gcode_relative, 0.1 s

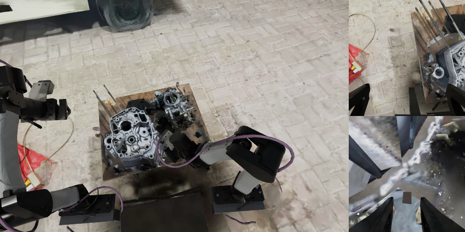R 226 -27 29, 47 52 -71, 75 -67 0, 32. L 271 360 303, 46 1 -89, 2 -100 0, 90. Camera -118 -36 872, 52 -4 -85, -7 -100 0

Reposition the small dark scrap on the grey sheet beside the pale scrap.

T1 G91 G1 X0.0 Y0.0 Z0.0 A0.0 B0.0 C0.0 S31.4
